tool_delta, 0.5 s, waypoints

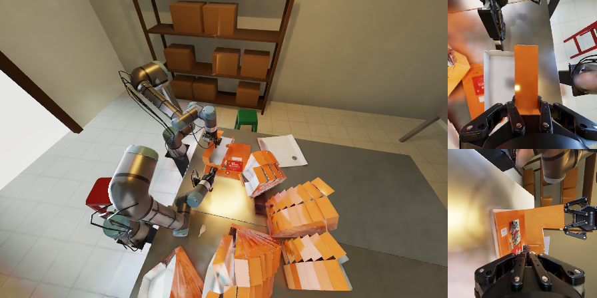R -53 904 510, 33 42 84, 15 -91 39, 0. L -79 841 676, 0 100 0, -93 0 36, 51. Camera 1016, 0 79 61, 100 0 0

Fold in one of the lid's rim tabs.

R518512489500500501499 L496486515500500500460
